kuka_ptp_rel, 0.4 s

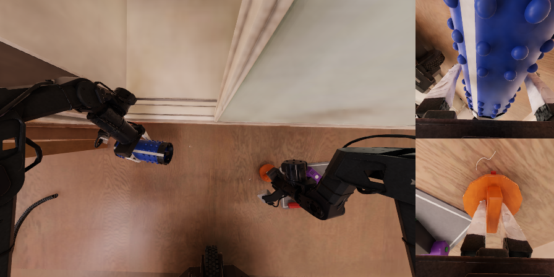R joints 11 123 -33 -63 -9 -124, 173 -274 46, 0 0 -100, 77 64 0, 15. L joints -6 118 -120 63 -8 -91, 304 247 141, -58 -17 -80, 81 -16 -56, 77. Camera 357 7 605, -3 0 -100, -1 -100 0

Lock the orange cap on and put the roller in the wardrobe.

R: PTP_REL {A1 2.91, A2 -4.61, A3 5.53, A4 -3.34, A5 1.80, A6 -1.61}
R: GRIP(0.0)
L: GRIP(36.9)
